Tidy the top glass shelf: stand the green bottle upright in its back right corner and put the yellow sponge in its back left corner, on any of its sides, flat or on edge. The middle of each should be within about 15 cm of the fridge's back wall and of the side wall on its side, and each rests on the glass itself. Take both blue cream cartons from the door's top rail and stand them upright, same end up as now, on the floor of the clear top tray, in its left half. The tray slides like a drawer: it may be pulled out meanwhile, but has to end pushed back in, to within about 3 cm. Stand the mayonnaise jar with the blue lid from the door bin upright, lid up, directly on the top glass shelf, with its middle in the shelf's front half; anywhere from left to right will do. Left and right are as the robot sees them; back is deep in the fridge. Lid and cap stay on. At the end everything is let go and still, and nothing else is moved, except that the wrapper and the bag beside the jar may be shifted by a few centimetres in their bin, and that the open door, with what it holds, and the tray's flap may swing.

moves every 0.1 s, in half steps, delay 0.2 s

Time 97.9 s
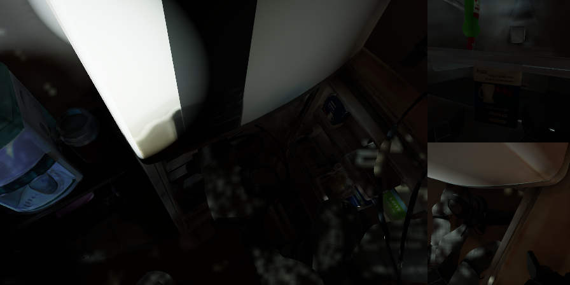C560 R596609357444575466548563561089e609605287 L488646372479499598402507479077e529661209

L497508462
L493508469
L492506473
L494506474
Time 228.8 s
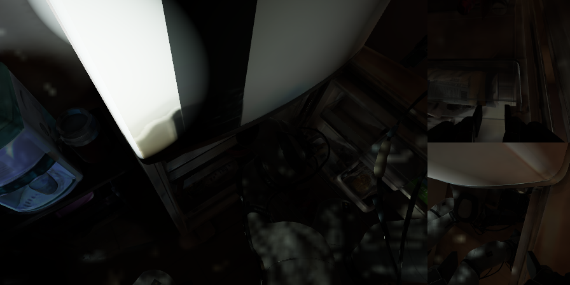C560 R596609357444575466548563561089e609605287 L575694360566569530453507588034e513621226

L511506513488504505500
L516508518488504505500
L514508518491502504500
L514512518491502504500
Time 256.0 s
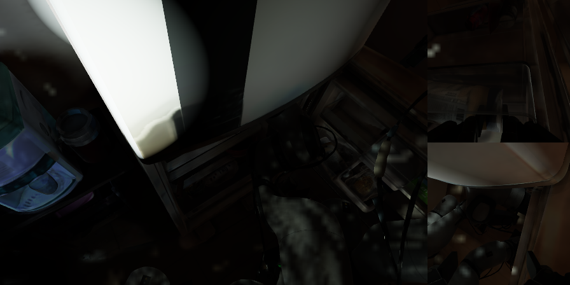C560 R596609357444575466548563561089e609605287 L585703363558580515461511591028e519628238

L480476489503490488490
L484472488501490486490
L491474485501494486490
L500472484499498487490
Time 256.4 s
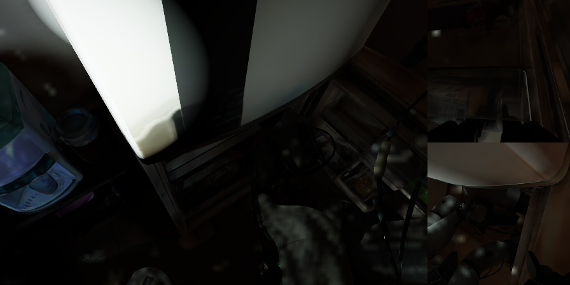C560 R596609357444575466548563561089e609605287 L582703363558579521455509589027e519627235

L504474484499502489490
L504476484497504489490
L504476484496504491490
L504476484496504491490
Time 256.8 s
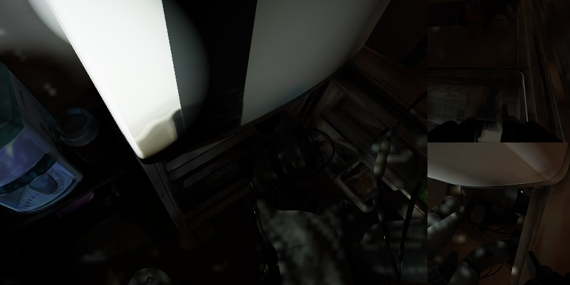C560 R596609357444575466548563561089e609605287 L581703363558577524453508588027e518627233

L504476484496504491490
L508478485498504491490
L509482490498504493490
L510486494
L509490498
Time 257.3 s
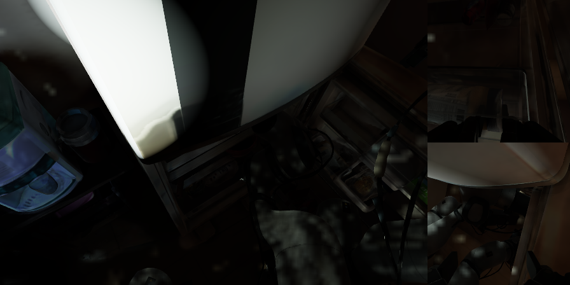C560 R596609357444575466548563561089e609605287 L581702362560576523453510588027e517625232

L505494503
L505498505
L503500505
L503500505
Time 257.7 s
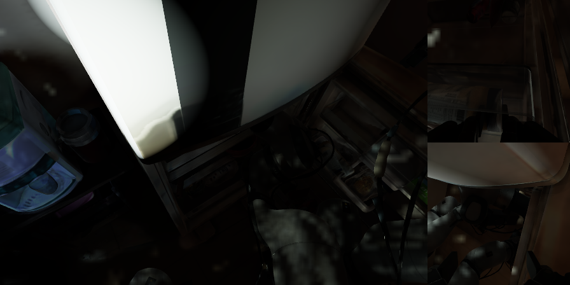C560 R596609357444575466548563561089e609605287 L581700360563575521454513588027e515623232

L503500505
L503500505
L503500505
L503502505
L501502504
L499504504
L499504506
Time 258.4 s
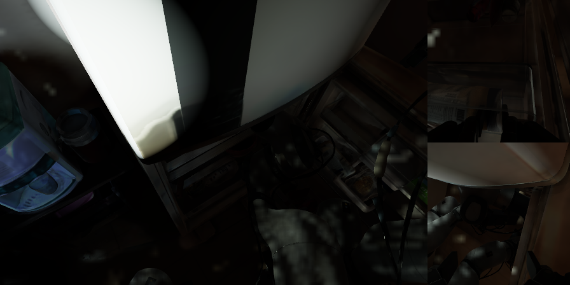C560 R596609357444575466548563561089e609605287 L582699360563575521455513588027e515623232

L499504506
L499504504
L499502504
L499500504
L499498504
hold
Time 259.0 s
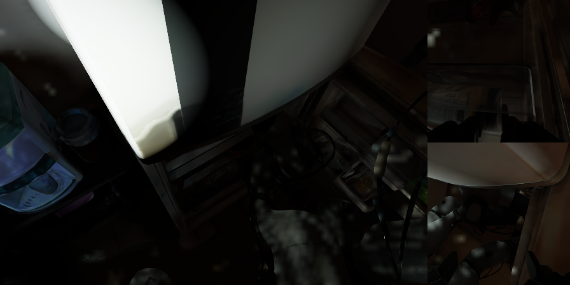C560 R596609357444575466548563561089e609605287 L582700360562575522455512588027e516624232

hold
hold
hold
hold
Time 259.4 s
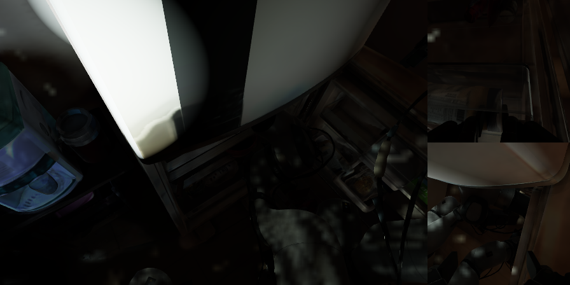C560 R596609357444575466548563561089e609605287 L582700361562575522454511588027e516624233

hold
hold
L498490500504498493490
L496480499509498488490
L490470498513496481490
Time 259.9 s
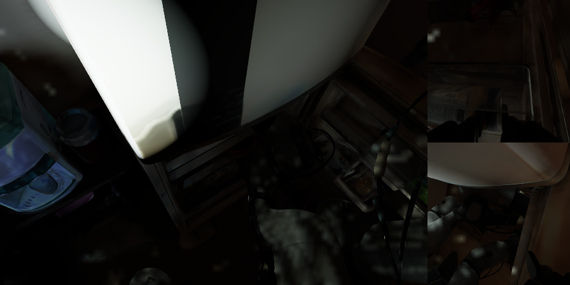C560 R596609357444575466548563561089e609605287 L582700361562575522454512588027e516624232

L483466494517496480490
L478464488520496478490
L477464484520496476490
L478464482520496476490
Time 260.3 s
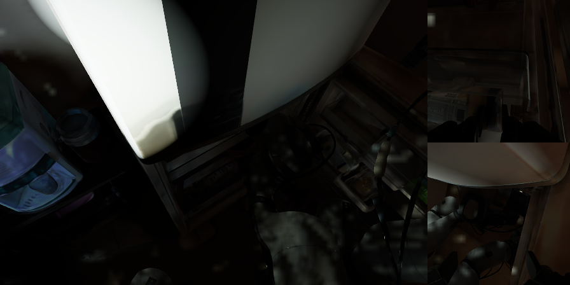C560 R596609357444575466548563561089e609605287 L582695363568569526453513587027e516624231

L476466480518496476490
L474470479515496479490
L474474479515498481490
L478488482511500488490
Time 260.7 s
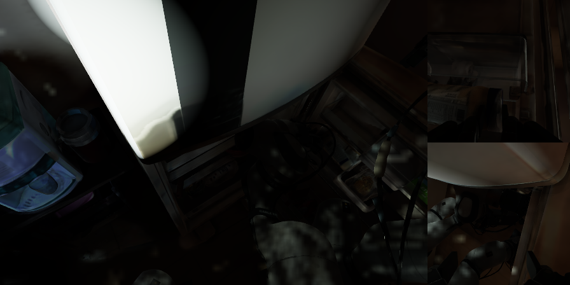C560 R596609357444575466548563561089e609605287 L581688363575556536451510587027e513622227

L482498483506500493490
L485506484
L487508486
L489508487
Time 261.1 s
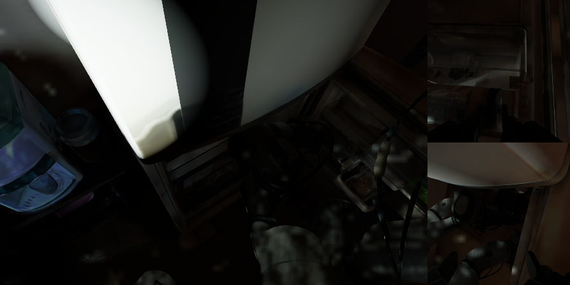C560 R596609357444575466548563561089e609605287 L580684363578550538451510587027e511619225

L489508487
L491508485
L495504488
L498500493
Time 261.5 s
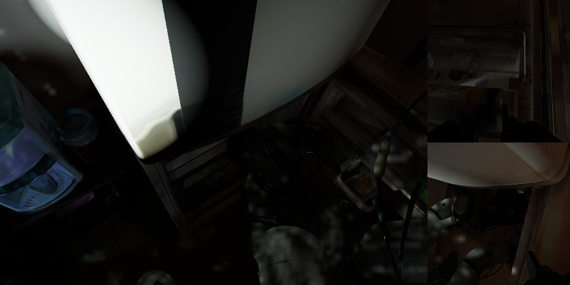C560 R596609357444575466548563561089e609605287 L579685362578549539451509587027e510618225

hold
L499496504
L499498504
hold
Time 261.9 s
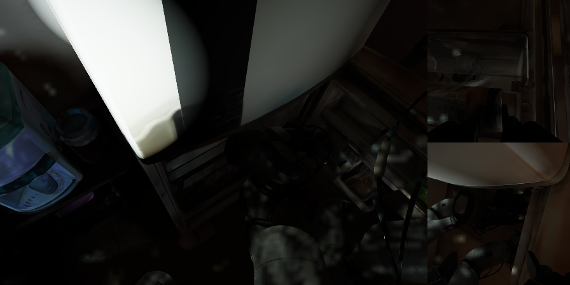C560 R596609357444575466548563561089e609605287 L578685361578549539451509587027e507616225

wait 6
L495498497502500499490
L486496490505500497490
L475492484506500493490
L467492475506500491490
L459494465506500491490
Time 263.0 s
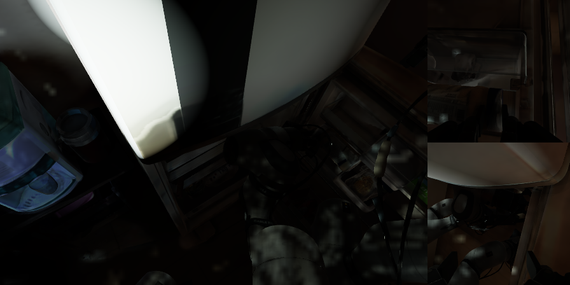C560 R596609357444575466548563561089e609605287 L577684361579547540451509587027e506615224

L453496457504502491490
L450498453502504490490
L446498450502504490490
L445500449502504490490
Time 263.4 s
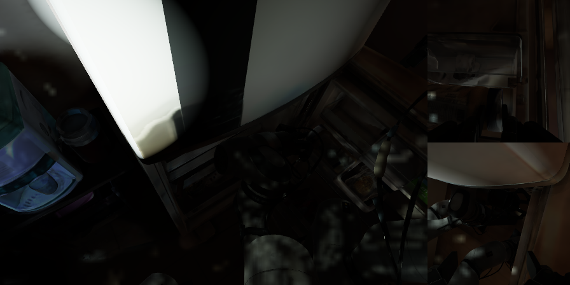C560 R596609357444575466548563561089e609605287 L571683358579544542450506587027e504614220

L445500447502502492490
L432504457503498503490
L419506468505492512490
L435506478505492514490
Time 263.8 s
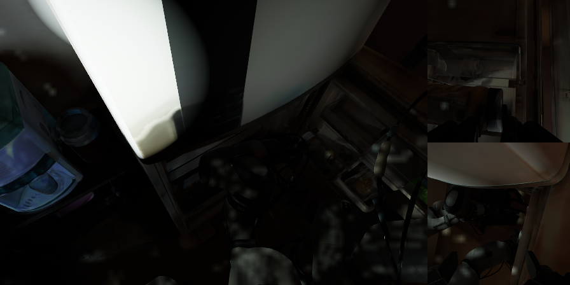C560 R596609357444575466548563561089e609605287 L563683352580541543451506587027e500613214

L426510484507488522490
L417510486507484529490
L415510487507484529490
L407508485508478533490
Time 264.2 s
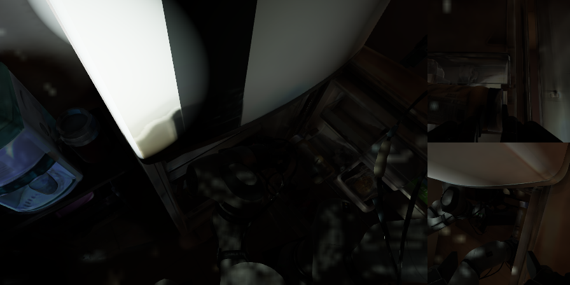C560 R596609357444575466548563561089e609605287 L553684350576544548447500585027e498614208

L401508486509474537490
L423506485507478531490
L427502486509476531490
L427502488512472536490
